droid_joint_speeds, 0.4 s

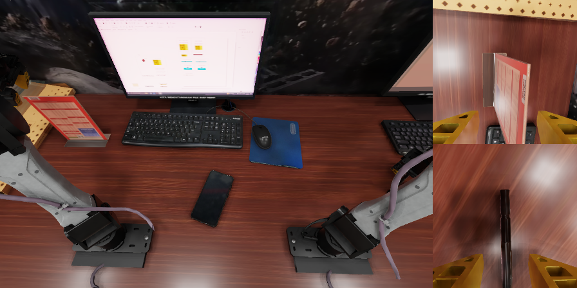R joints -58 99 55 -31 0 -1, 185 -572 28, 15 -23 -96, -83 -55 0, 35. L joints 40 105 113 -79 -2 -55, 306 540 248, 23 24 -94, 97 5 25, 45. Camera -99 -3 580, 59 3 -81, 2 -100 -2

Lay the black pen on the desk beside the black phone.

[0.00, 0.03, -0.05, 0.09, -0.01, 0.00, 0.61, 0.00, 0.02, 0.02, -0.01, -0.01, -0.01, 0.52]
